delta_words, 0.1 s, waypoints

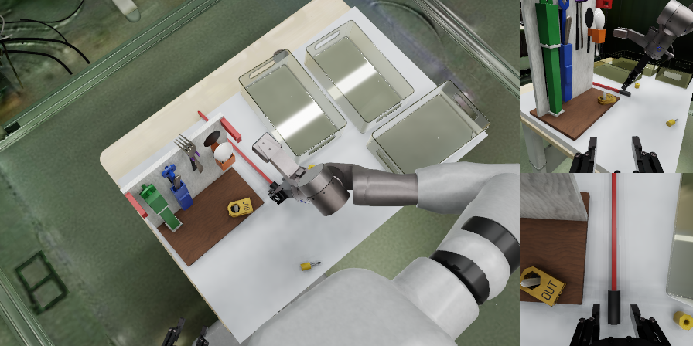R 48 1159 337, -30 91 28, 72 2 70, 36. L -138 1075 11, 33 8 94, 94 -13 -32, 43. Camera 1206, 0 95 31, 100 0 0

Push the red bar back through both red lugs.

R down 4 near 1 tipaway 0 close 1 L right 0 tipaway 0 open 2
